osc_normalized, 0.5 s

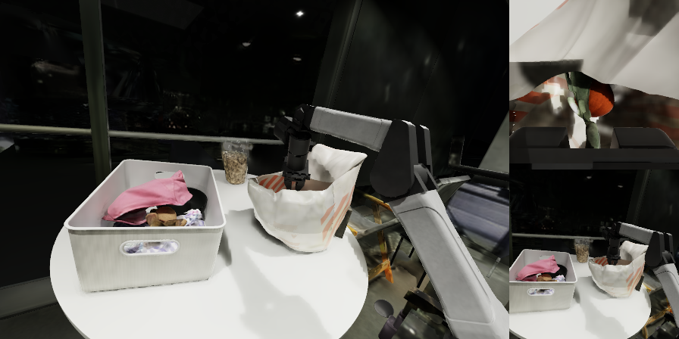R 471 -55 167, 20 -35 -92, -72 -69 11, 9. Camera 88 404 415, 76 -58 -30, -55 -81 18

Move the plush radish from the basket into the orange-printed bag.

[0.004, 0.025, 0.004, -0.003, 0.003, -0.001, 1.00]
